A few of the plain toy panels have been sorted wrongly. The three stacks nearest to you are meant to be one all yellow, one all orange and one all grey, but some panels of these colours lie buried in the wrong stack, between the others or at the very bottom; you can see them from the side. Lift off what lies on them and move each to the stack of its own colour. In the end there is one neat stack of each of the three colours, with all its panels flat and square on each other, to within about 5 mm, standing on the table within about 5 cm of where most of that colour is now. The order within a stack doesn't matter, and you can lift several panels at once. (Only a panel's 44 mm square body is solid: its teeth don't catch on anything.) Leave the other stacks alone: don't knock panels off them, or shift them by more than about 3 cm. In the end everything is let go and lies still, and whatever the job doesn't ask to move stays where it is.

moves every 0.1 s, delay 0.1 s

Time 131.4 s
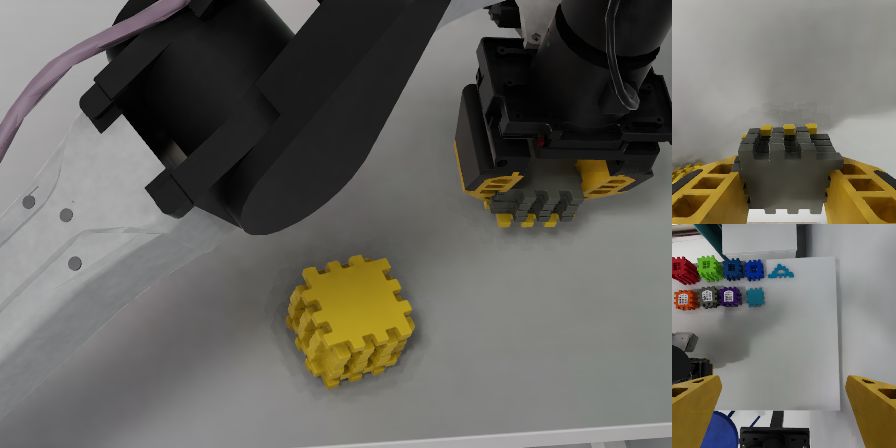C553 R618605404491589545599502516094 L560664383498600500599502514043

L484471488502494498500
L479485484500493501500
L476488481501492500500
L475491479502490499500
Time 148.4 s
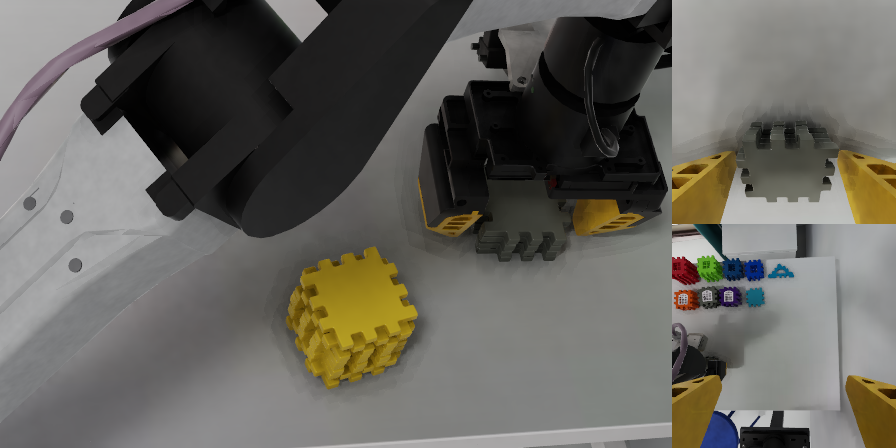C553 R618605404491589545599502516094 L561678383499600500599501514089

L502479501501500499510
L502467501
L500458500
L497455497
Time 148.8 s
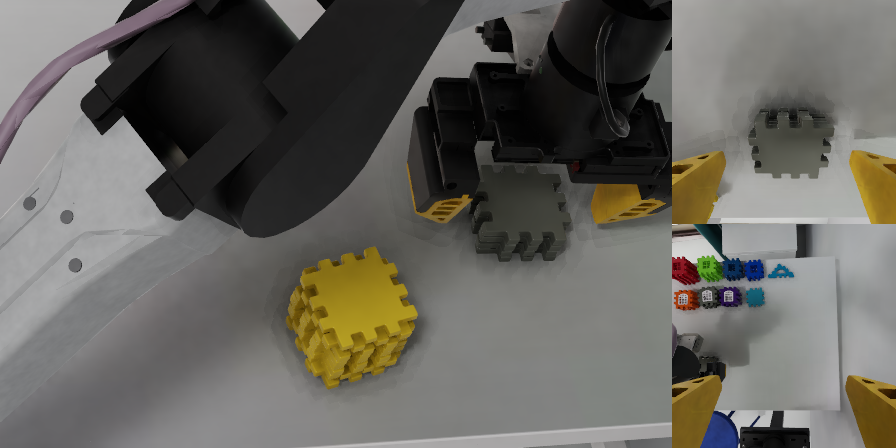C553 R618605404491589545599502516094 L560671382497600499599503514093

L489452491
L487445489503500496500
L488452490503500496500
L487468490
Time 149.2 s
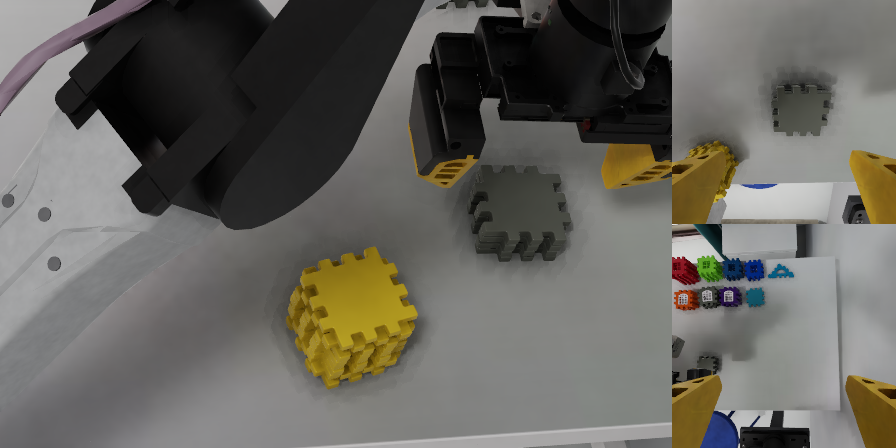C553 R618605404491589545599502516094 L557657380500600501599500514093

L490488493
L492499493
L494499495
L494498496
